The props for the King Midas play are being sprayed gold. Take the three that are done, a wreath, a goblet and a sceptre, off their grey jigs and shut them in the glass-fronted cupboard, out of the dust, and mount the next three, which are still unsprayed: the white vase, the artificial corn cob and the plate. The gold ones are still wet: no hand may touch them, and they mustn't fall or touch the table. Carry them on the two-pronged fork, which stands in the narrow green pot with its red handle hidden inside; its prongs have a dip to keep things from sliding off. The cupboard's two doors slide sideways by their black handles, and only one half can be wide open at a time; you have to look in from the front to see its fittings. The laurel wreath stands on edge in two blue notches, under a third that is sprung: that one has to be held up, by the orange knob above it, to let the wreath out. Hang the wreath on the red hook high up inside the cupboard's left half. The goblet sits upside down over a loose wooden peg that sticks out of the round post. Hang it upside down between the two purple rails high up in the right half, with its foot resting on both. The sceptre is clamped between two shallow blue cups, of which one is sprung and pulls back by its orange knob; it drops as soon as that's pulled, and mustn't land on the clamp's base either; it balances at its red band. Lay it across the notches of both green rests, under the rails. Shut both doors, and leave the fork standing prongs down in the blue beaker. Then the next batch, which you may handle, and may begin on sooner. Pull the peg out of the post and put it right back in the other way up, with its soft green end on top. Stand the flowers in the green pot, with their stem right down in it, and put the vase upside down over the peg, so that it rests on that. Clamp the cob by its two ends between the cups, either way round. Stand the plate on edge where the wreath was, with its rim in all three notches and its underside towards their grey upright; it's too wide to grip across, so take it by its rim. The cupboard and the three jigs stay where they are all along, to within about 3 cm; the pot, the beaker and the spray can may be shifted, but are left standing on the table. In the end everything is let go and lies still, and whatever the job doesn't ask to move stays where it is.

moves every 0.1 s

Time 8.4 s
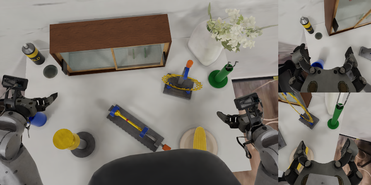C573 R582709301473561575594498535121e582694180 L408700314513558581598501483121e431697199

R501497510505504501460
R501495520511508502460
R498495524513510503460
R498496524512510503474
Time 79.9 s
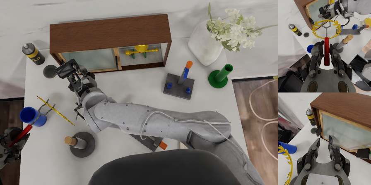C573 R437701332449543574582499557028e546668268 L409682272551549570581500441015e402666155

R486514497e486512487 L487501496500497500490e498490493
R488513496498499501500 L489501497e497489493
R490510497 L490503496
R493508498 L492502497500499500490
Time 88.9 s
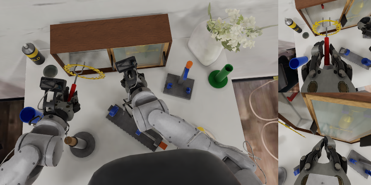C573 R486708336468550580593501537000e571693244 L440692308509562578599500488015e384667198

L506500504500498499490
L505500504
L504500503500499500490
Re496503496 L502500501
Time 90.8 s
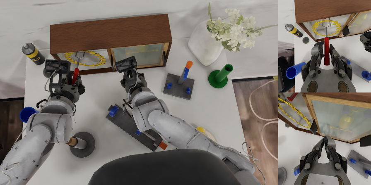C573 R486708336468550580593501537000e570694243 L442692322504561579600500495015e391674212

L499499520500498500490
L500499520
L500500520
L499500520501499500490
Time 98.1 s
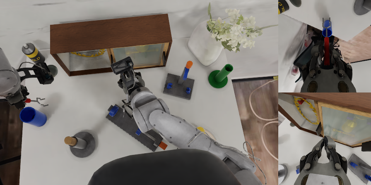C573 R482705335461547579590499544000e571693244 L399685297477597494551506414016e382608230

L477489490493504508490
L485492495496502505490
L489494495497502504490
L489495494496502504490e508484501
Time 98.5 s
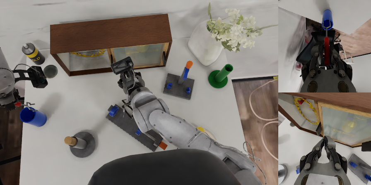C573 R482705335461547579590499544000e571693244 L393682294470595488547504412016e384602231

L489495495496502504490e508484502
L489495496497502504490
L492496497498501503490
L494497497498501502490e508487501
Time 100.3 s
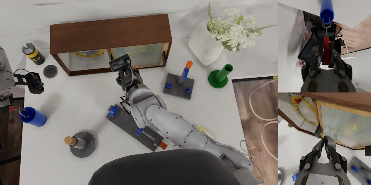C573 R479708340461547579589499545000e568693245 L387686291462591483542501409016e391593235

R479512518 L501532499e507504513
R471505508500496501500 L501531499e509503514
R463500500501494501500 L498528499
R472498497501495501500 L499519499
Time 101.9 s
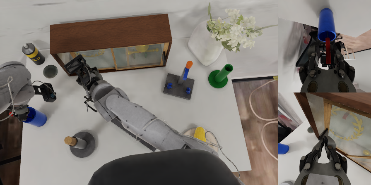C573 R438711339442542569576500564000e540684251 L388710291463591483543501410041e394602244

R482498496500497501500 L500500500500500500507
R485498496500497501500
R485499497500497500500e494491506
R484498497500497500500e493490507
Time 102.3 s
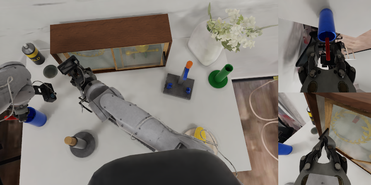C573 R432711338439542567574501567000e536681252 L388710291463591483543501410045e394602244

R487498498
R489498498501498501500
R490498497
R492499497
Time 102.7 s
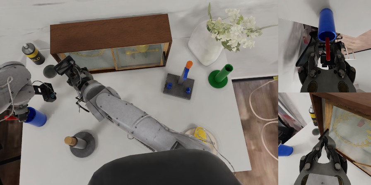C573 R429711338438541567573500568000e534680253 L388710291463591483543501410045e394602244

R492499497500498500500
R491499497e498493506
R492498497e499493507
R495498499
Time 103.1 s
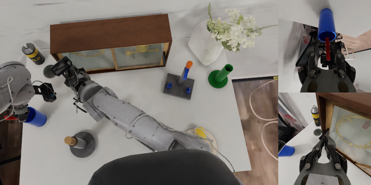C573 R426710338437541566572500569000e533677254 L388710291463591483543501410045e394602244

R498498500
R499499499
R498499498
R498500498
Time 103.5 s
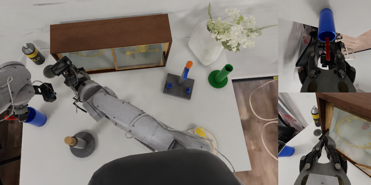C573 R426710338437541566572500569000e533677255 L388710291463591483543501410045e394601244

R499500498
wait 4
R498501499 L500485500
R496501499 L500470500
R497500499 L500476502
R507492490 L500482501
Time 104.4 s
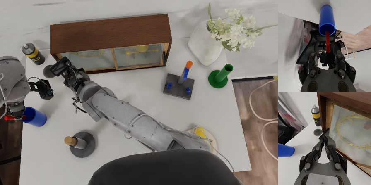C573 R426710337437541566572500569000e534678254 L388702291463591483543501410045e394597241

R518486481500499501500 L500482499
R525485476 L500477501
R519493485e527510502 L500485500
R515490488495499502500e522505504 L506488496501505497500
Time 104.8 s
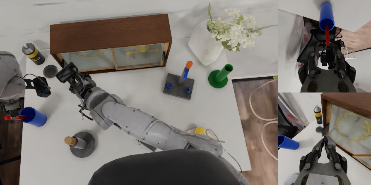C573 R433706330436541565572501570000e544683254 L388695291463591483543501410045e393595239

R518485488490498502500 L512488491500509494500
R518479491486499505540 L519491489500512491515e491491479
R516481494484499506540 L523495487501514490515e489495478
R515481496483499506540 L524498485501515490510
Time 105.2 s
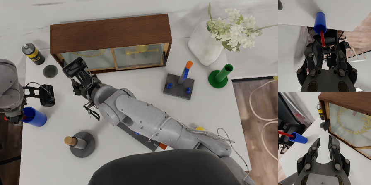C573 R439700324432551552569521570034e551684256 L396692286472595489524496403058e389592230

R514480497482499505532 L525498485500515489500
R513479498482499505519 L525498486501513488500
R513478498483499506509 L524498487502511488500
R514480497483499506500 L523498488502509486500
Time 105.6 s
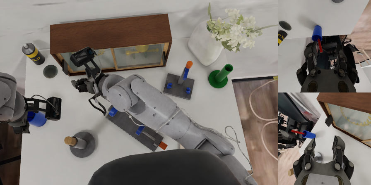C573 R444693321427558535564544563059e552682258 L406691280486599494505494400059e383596221

R514480497483499506500 L522498489501508486500
R513480497482499505500 L520498490502505485500
R513480498482499505500 L520498490502503484500
R513480498483500506500e497495504 L516498489502500484500
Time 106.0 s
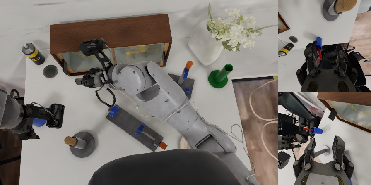C573 R449687318422560518560563550059e553680260 L415691276509600497498497400059e380597213

R513480497482500506500e498495505 L512497489501499485500
R512481495482499506500 L513498490501498483500e502490485
R512481496482499505500 L512499491501497483500
R512481496482499505500 L512499492501496482500
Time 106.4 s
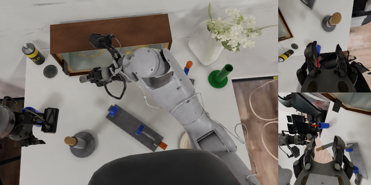C573 R453681315418557502555576535059e552679261 L420690273530595498499498400059e380593208

R512480497482499506500e510489512 L515499491501496481500e493509483
R512481496482499506500e513488512 L514499491501496482500
R515485499483499504500 L514499492502496482500
R513485498484499504500 L514498493501497483500e494512487
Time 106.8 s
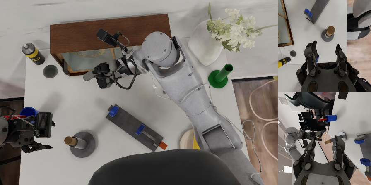C573 R458673311414548484547588512059e556675265 L428689269557582502504500400059e377600200

R511485499486499504500 L512498494501497486500e499502495
R509488499489499503500e512492508 L507500495501497489500
R505493501494500502500e515492508 L504501496500499494500
R506498502496501500500 L504500498501499495500e504490506
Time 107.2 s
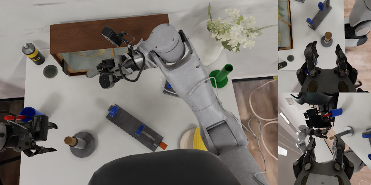C573 R461668310412542476543590500059e559672268 L431689267568573505507500400059e376601199

R505497500495500500500 L505499498501499494500e506484509
R504495499495500501500 L503502494499499495500
R504494500495500502500e511493505 L503502496499499496500
R504494500495500502500e514492506 L503500498500499496500e504491508
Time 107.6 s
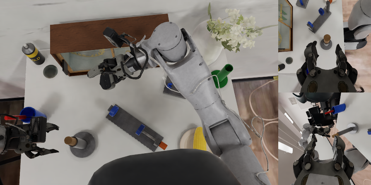C573 R462666309411537472541591493059e561671268 L433688266573568506509500400059e378598201

R506499502496500499500 L504500498501499495500e506488511
R505497501496500500500 L502502495500500496500
R502497500 L501502497
R501498501e505497502 Le502497504
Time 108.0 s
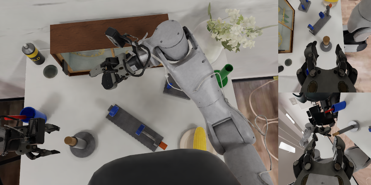C573 R463666309412537471541591490059e563670269 L433688265576565507509500400059e379596203

Re505497502 Le502496504
R501501502
hold
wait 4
L508506501
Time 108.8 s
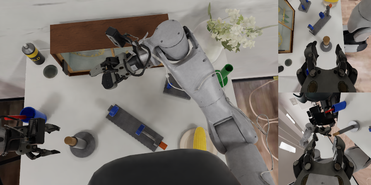C573 R463665309412536471541591489059e564669270 L434689266576565507509500400059e379595204

L514512501
L516512499e501501514
L510507499e505494514
L507507497
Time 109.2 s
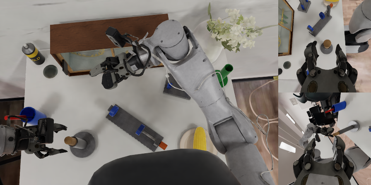C573 R463665309412536471541591489059e564669270 L438693266576565507509500400059e380595208

L508507498
L508506499
L507505500e502499509
L506505500e503498509
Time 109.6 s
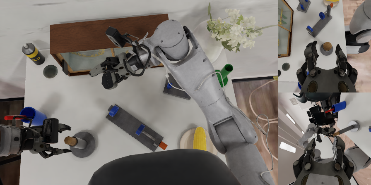C573 R463665309412536471541591489059e564669270 L441695267576565507509500400059e380596211

L506505498
L506505499
L505504499
L503502499500500500460
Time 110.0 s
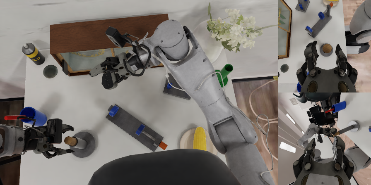C573 R463665309412536471541591489059e564669270 L442696266576565507509500400059e380596212

L502501499500500500460
L501500500500500500460
L501500500500500500472
L501500500500500500473
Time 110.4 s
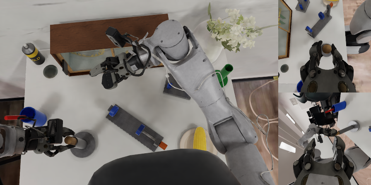C573 R463665309412536471541591489059e564669270 L443697266576565507509500400027e380596213

L500500499500500500473
L500500499500500499473
hold
hold
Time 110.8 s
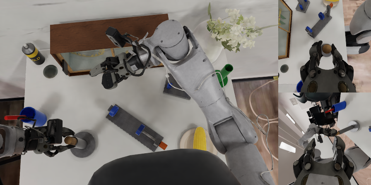C573 R463665309412536471541591489059e564669270 L443697266576564507509500400027e380596212

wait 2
L501486500
L501471500
L501463500
L500463500
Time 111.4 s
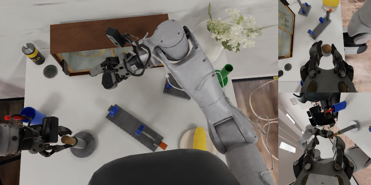C573 R463665309412536471541591489059e564669270 L443686266576564507509500400027e383589209

L501472503505501500490e515475491
L502480506510502500490e510483491
L502489507514502500490
L504493509518503499490
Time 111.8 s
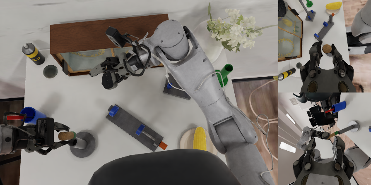C573 R463665309412536471541591489059e564669270 L444679269577562515507516402027e386584204

L505495509518503498490
L505494509518503498490
L505494509518503498490
L506495509518503498490
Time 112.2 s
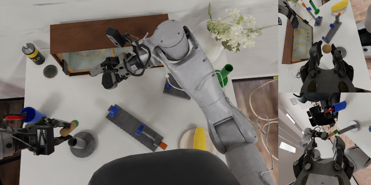C573 R463665309412536471541591489059e564669270 L445677273579555527503542409027e382588200

L506495509518503498490
L505495509518504498490
L505495509518504498490e495509501
L505495510518503498490e495509503
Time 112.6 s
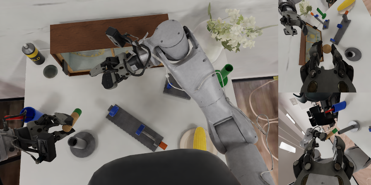C573 R463665309412536471541591489059e564669270 L447675277582544537500565424027e380593199

L504497509518503498490
L504496509518503498490
L504496509517503498490
L505496510518503498490
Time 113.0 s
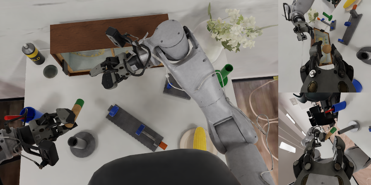C573 R463665309412536471541591489059e564669270 L449673281585533542498580440027e377599198

L504496511518502498490
L504495511518502498490e493521504
L504495511518503498490e493524504
L504497510518503498490
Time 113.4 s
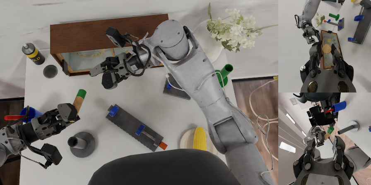C573 R463665309412536471541591489059e564669270 L451671285588518545498594467027e374610199

L502498507511501498490
L502497507509501498490
L503496507512502499490
L502495507512501498490
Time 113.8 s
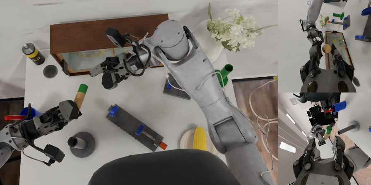C573 R463665309412536471541591489059e564669270 L452670287589509545499598482027e372622197

L502495507511501498490
L502496507511501499490
L502495508512501498490
L502495506509501499490e505536493
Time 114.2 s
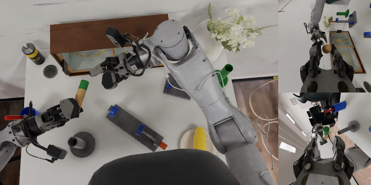C573 R463665309412536471541591489059e564669270 L453669290590502543500600497027e372636194

L501496504504500499490e503520496
L499497502
hold
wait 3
R492504498
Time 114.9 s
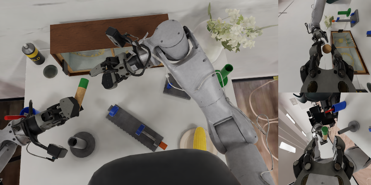C573 R463665309411536471541591489059e564669270 L453669290590500543500600500027e373640193

R484508495
R486507494
R487506494e499497502
R487506495e500496503
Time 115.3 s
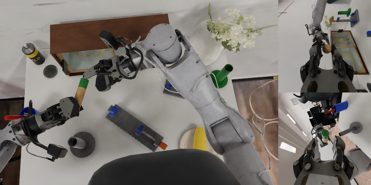C573 R458668307411536471540591489059e562670270 L453669290590500543500600500027e373640193

R488508495
R493505497
R493503496
R492504497
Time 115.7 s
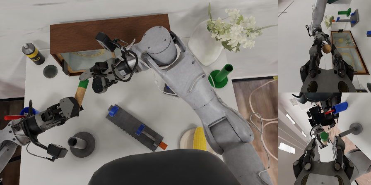C573 R455669307411536471541591489059e561669270 L453669290590500543500600500027e373640193

R492504496
R493504497e501496502
R494503497e502496503
R496505498
